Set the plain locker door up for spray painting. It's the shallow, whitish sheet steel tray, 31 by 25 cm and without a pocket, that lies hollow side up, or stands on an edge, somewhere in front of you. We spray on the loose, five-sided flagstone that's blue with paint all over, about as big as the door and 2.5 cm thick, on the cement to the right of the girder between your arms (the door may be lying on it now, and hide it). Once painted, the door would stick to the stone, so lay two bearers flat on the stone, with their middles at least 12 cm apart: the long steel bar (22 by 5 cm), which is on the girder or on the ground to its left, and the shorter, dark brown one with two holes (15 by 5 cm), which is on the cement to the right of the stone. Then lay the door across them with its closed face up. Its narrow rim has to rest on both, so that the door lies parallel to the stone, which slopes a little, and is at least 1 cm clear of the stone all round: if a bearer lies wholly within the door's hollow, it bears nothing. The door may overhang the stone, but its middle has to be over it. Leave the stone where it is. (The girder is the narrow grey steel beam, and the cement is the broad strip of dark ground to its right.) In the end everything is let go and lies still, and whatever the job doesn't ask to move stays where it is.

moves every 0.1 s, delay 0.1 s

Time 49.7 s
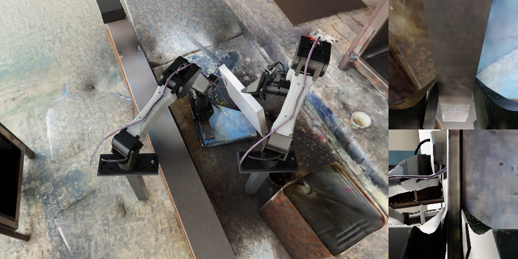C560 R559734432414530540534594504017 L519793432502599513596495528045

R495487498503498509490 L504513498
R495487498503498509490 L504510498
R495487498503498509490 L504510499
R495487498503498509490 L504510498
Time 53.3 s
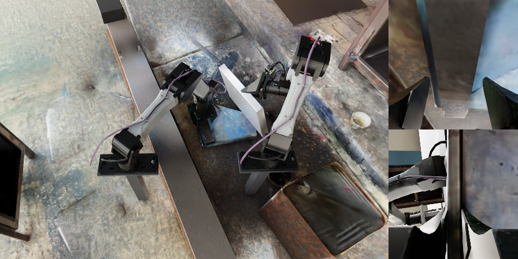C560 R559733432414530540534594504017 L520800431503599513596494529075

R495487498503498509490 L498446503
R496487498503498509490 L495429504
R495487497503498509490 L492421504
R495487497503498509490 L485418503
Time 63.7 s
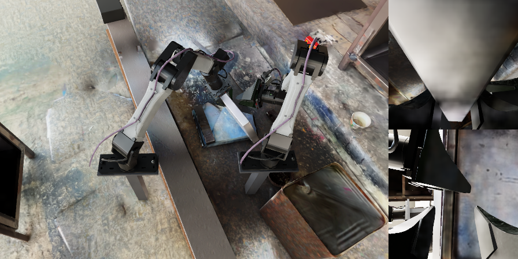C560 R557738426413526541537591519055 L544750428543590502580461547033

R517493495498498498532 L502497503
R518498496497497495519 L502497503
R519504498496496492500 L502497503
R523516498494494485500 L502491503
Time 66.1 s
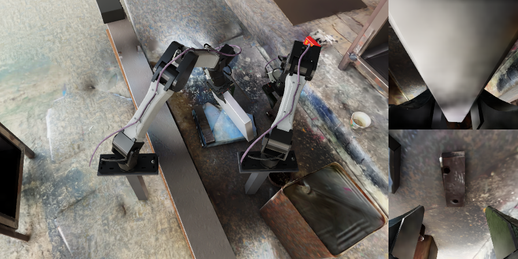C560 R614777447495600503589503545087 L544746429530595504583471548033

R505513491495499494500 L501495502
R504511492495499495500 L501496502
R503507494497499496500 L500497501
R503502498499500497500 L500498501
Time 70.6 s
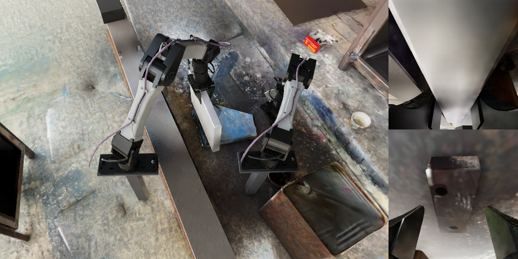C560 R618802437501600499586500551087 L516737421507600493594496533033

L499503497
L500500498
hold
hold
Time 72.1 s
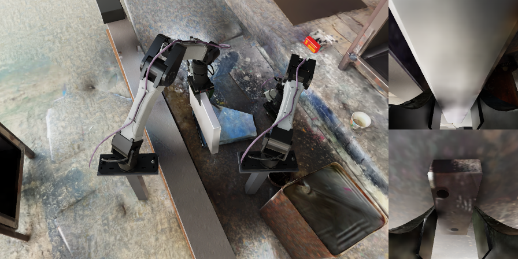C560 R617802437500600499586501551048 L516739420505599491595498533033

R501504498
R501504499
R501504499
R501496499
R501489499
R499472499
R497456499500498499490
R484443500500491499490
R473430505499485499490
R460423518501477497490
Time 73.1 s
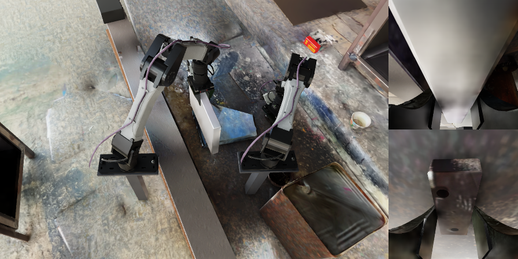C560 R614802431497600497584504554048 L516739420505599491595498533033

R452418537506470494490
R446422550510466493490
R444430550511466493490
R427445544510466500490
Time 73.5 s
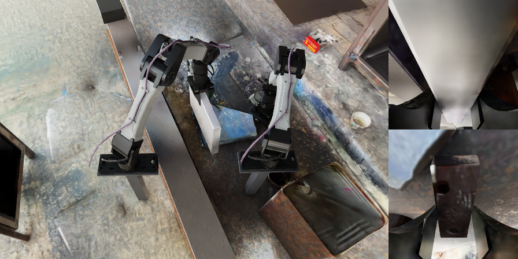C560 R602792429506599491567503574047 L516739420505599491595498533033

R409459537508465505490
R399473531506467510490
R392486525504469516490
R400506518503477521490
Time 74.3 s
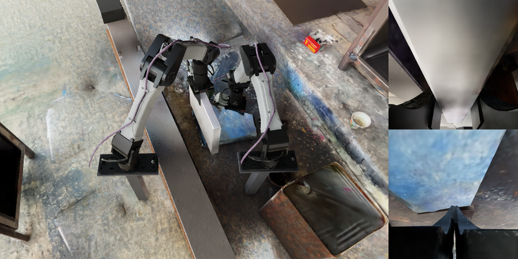C560 R569793437508600499523499597000 L516739420505599491595498533033

R500500500500500500500
R499494503
R498494503
R498485504501500500540
R499476503501500500540
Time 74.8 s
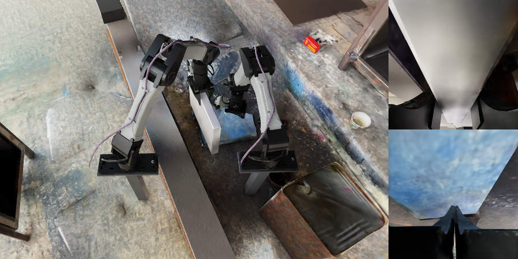C560 R569794437508600499523499597006 L516739420505599491595498533033

R508461503501500500540
R517447503502500501540
R541446508504501502540
R562453514506502503525
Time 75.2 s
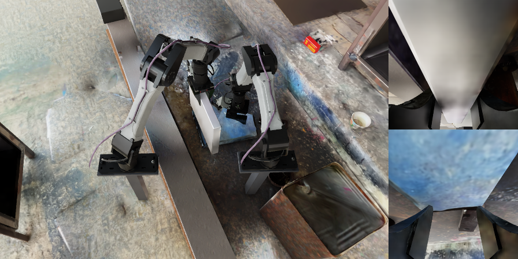C560 R573790434509600497523501597071 L516739420505599491595498533033

R570467511505501503507
R568477505504500504500
R548479507504497504500
R533478511505495503500
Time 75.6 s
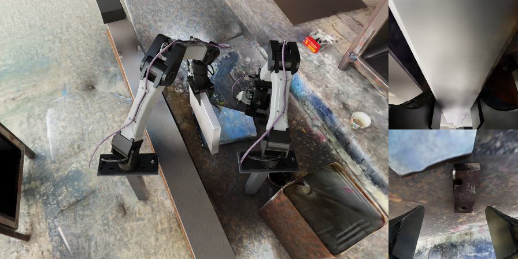C560 R596785434506600498530500595086 L516739420505599491595498533033

R515478515505495502500
R504478517505495502500
R499478518505497502500
R498478518505498501500
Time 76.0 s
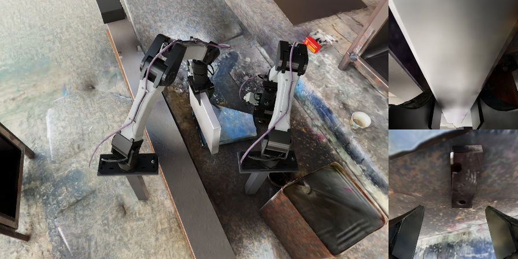C560 R602785433504600498526501596086 L516739420505599491595498533033

R498477517505499501500
R498478515505499501500
R499478514505499501500
R499482511504500500500
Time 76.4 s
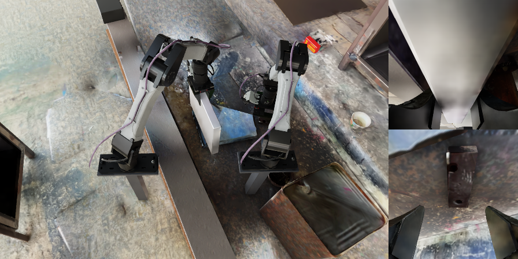C560 R602783435504600500526499597086 L516739420505599491595498533033

R499490504
R498499496
R498504493
R498504493
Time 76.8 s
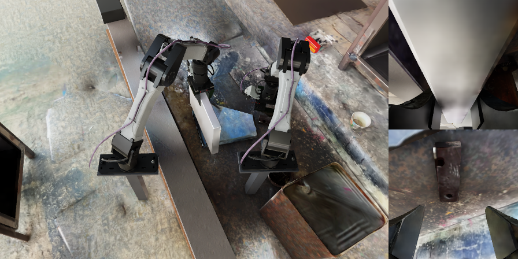C560 R603778439504600504525495597086 L516739420505599491595498533033

R498503495
R498503496
R499502498
R499502499
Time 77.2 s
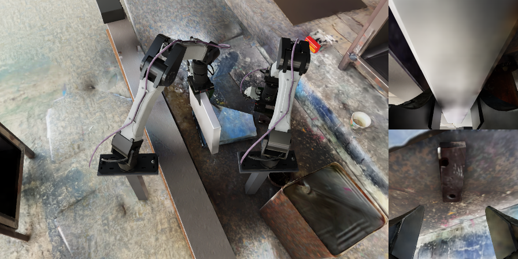C560 R602779438504600503525496597086 L516739420505599491595498533033

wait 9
R506509501
R511517503502500499500
R519530501
R525540502
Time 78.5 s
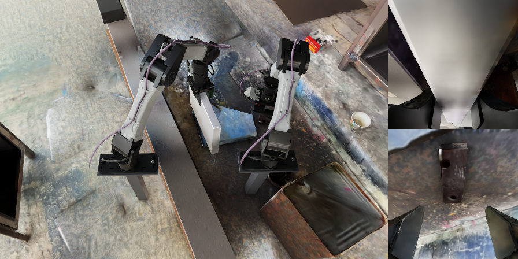C560 R602781437504600502526497597086 L516739420505599491595498533033

R528541503
R527536506503499499500
R520530509503498498500
R514528511503497498500
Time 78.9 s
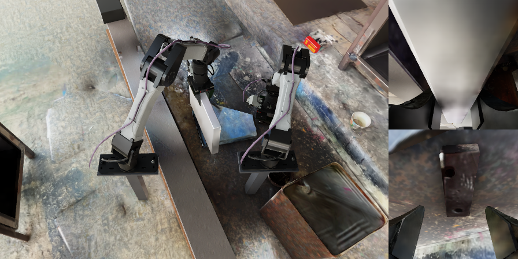C560 R608793434503600501528498596086 L516739420505599491595498533033

R511526509503497499500
R509526506503497499500
R507518502501498499500
R505510500500498500500
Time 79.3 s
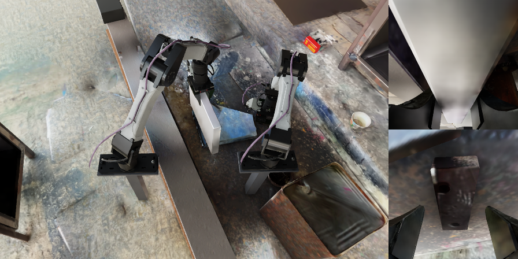C560 R608801435504600501527498596086 L516739420505599491595498533033

R506504502
R506503503
R506503503
R507503503
R506503503
R506503503
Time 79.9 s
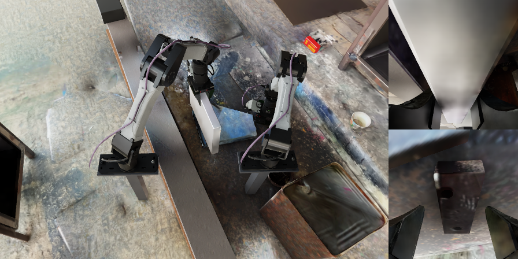C560 R608801435503600501527498596086 L516739420505599491595498533033

R506503502
R505503500
R502503498
R500502498
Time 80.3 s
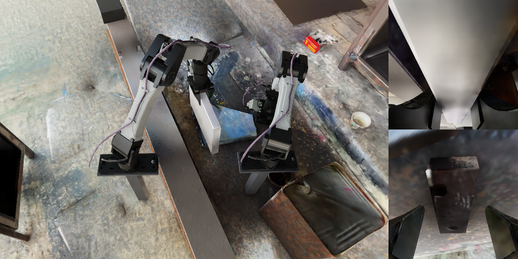C560 R610802436504600502526497597086 L516739420505599491595498533033

hold
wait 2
R500504500
R501508499500501500500
R501508500500501500460
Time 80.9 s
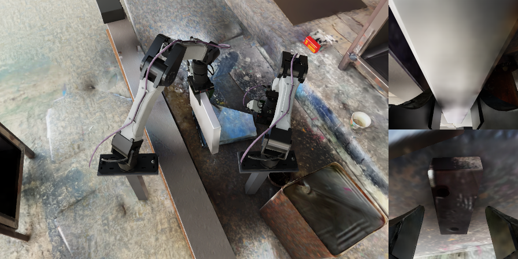C560 R610803435504600501525498597086 L516739420505599491595498533033

R501504500500501500460
R501502499500501500460
R501501499500501500460
R501502499500501500460
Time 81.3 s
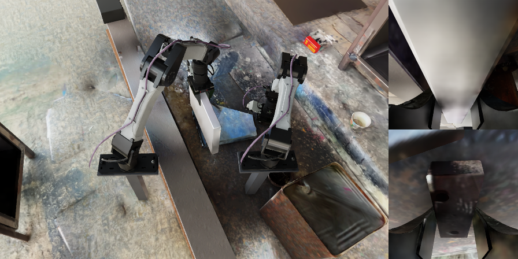C560 R610804435504600501525498597048 L516739420505599491595498533033

R501502499500501500460
R500502499500501500460
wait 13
R501494499
R501486499
R501477499
R501468499
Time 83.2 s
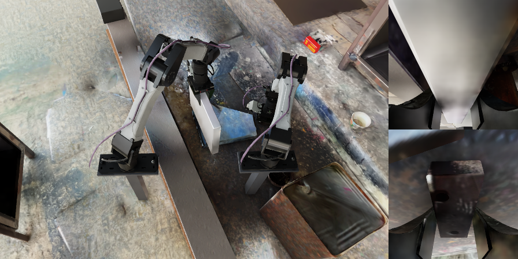C560 R610804435504600502525498597048 L516739420505599491594498533033

R501459499
R502450501
R505443508
R510437518502501495490
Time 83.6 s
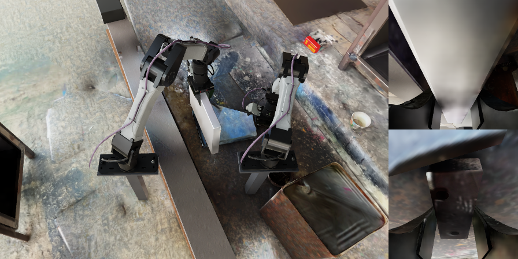C560 R606803429498600498526503597047 L516739420505599491594498533033

R516438528505501493490
R518442534507500492490
R518449533507500492490
R516453528506500492490
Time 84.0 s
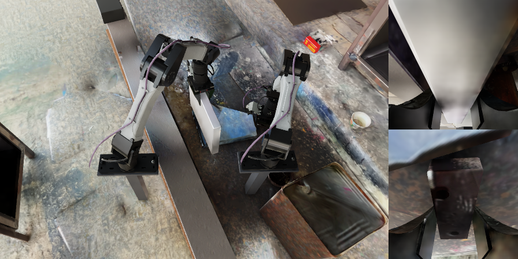C560 R606799428497600496526505596047 L516739420505599491594498533033

R516455526506500493490
R516456526506500493490
R516457527506500493490
R516461528506500492490
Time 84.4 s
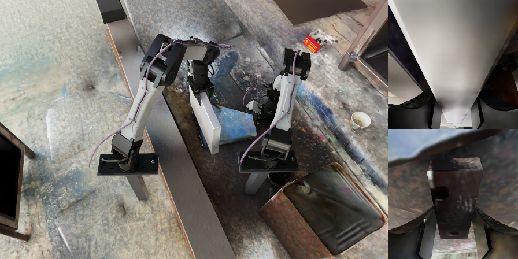C560 R606797428496600495526505596047 L516739420505599491594498533033

R515467527507500493490
R512474523506500494490
R508482517505500496490
R505490511503500497490
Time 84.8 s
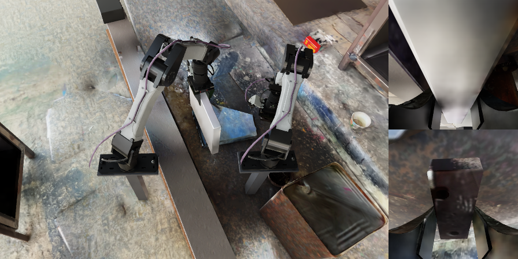C560 R609789433501600499526501597047 L516739420505599491594498533033

R502497505
R501500502
R500500502
R500501503
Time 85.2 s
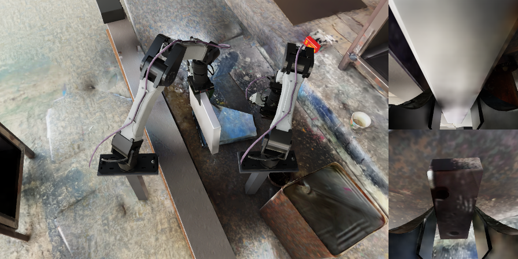C560 R610788434503600500526500597047 L516739420505599491594498533033

R501501504
R501500504
R501500504
R501501503
R501501503
R501501503
R501500503
R492498504
R483495505
R470491506
R458488507
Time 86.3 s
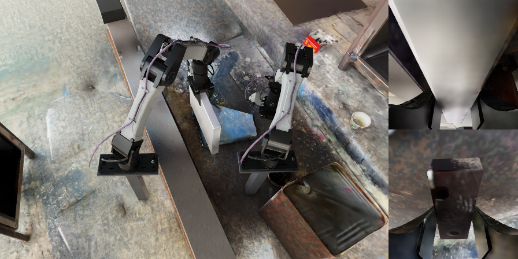C560 R608787435504600500527499596047 L516739420505599491594498533033

R450487506501499501490
R448488505
R449492503501501500490
R450496500
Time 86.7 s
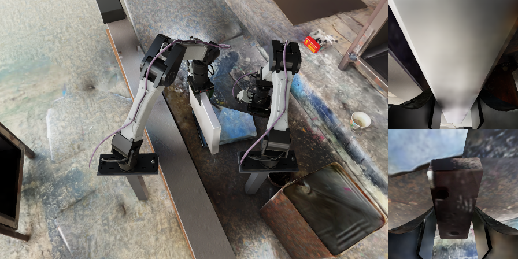C560 R591785439504600502523497597047 L516739420505599491594498533033

R451499498
R451500498
R457504498499503499490
R462508499
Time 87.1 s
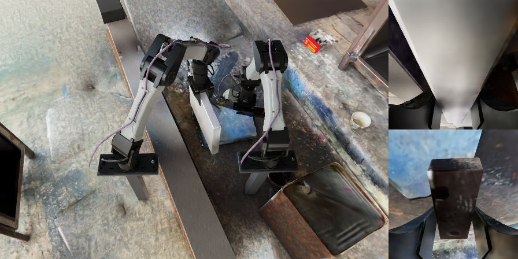C560 R576784440504600503522496597047 L516739420505599491594498533033

R476518498498502499490
R488528493496502499490
R499538485494502498490
R505546477492502498490
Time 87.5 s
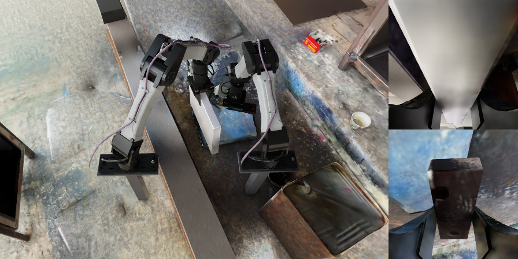C560 R565784446503600509522491597047 L516739420505599491594498533033

R507540473491501498490
R506530476492501498490
R504520483494500499490
R503515488496500499490
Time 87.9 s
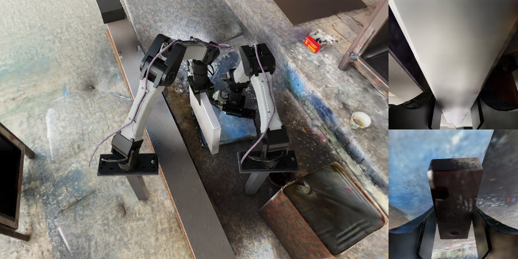C560 R566791442504600505524494597047 L516739420505599491594498533033

R504515488496500499490
R504515486495500499490
R504515485495500499490
R503512486495500499490
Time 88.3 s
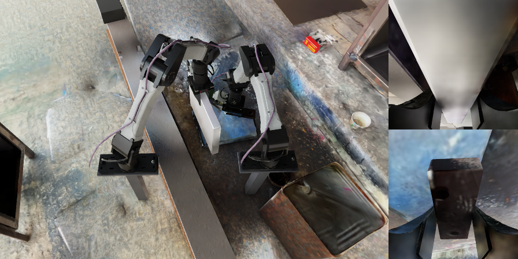C560 R566792443505600505524494597047 L516739420505599491594498533033

R503507489496500499490
R501502494
R501498498
R501498498
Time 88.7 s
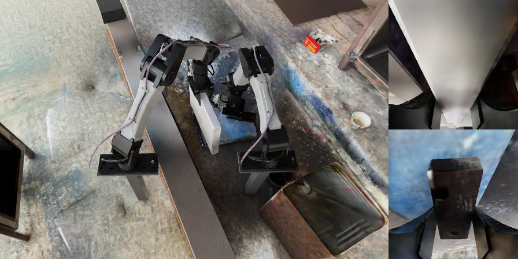C560 R567795440505600502524497597047 L516739420505599491594498533033

R501498498
R501498498
R501498498
R500498499
R500498499
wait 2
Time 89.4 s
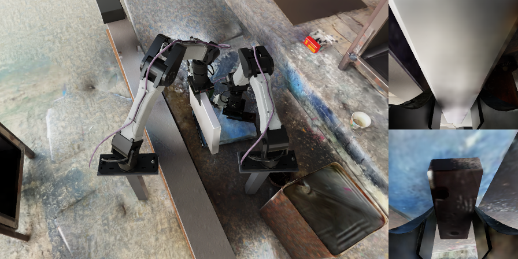C560 R567795439506600501524498597047 L516739420505599491594498533033

R500498501
R500498502
R500503503
R500509504
R501513505502500501490
R501518504
R502518498
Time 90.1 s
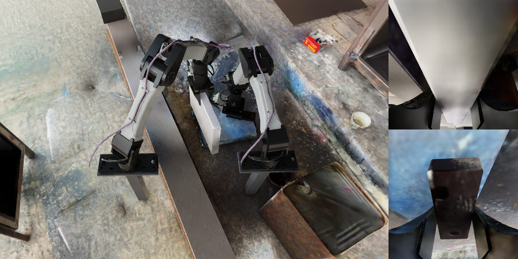C560 R566795441505600502524496597047 L516739420505599491594498533033

R503516494499500500490
R503511494
R502508497
R502507498500500500528
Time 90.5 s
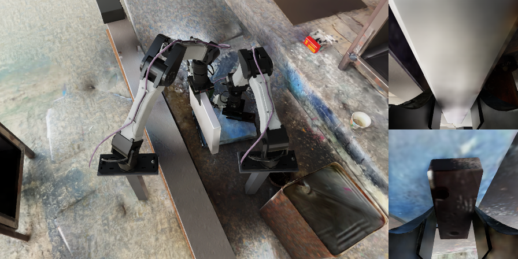C560 R567797440506600502524497597047 L516739420505599491594498533033

R502507498500500500528
R502507498500500501526
R496510493499500504500
R494512491498500506500
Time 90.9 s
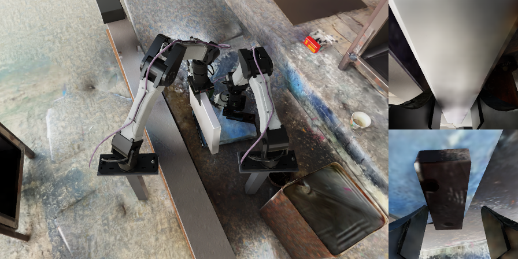C560 R569796442511599504524494597075 L516739420505599491594498533033

R493512491498500506500
R493511491498500506500
R494502491498500506500
R494493491498499505500
R496473493499500503500
